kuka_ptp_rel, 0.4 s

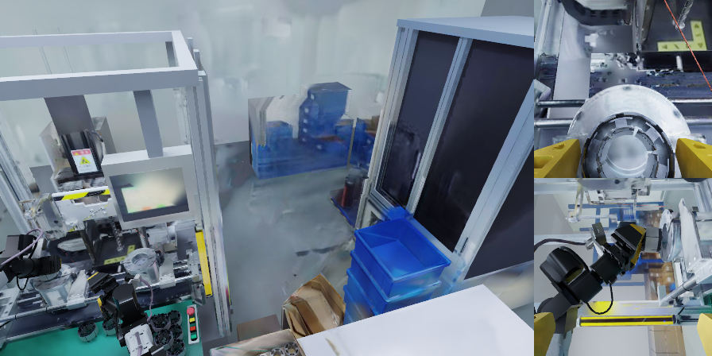R joints 17 63 30 32 -25 90, 326 -56 276, 74 67 -2, -2 0 -100, 93. L joints -10 111 107 -43 -6 -7, 525 159 240, 69 0 -73, 0 -100 0, 60. Camera -448 -399 1104, 81 -24 -53, -29 -96 0

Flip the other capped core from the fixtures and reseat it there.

R: GRIP(93.6)
L: PTP_REL {A1 -0.21, A2 1.74, A3 -0.05, A4 0.15, A5 -0.43, A6 -0.03}
L: GRIP(18.9)
